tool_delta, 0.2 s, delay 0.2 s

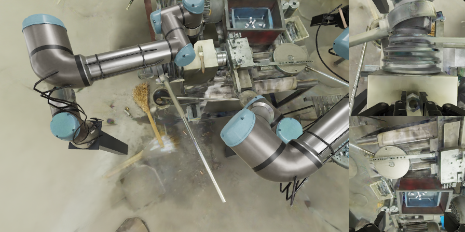R 560 649 544, 3 86 51, -100 2 4, 88. L 60 867 563, 0 100 0, -14 0 99, 23. Camera 1885, -1 96 27, 100 1 0

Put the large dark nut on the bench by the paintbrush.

R500500500500500500461 L500500500500500500538
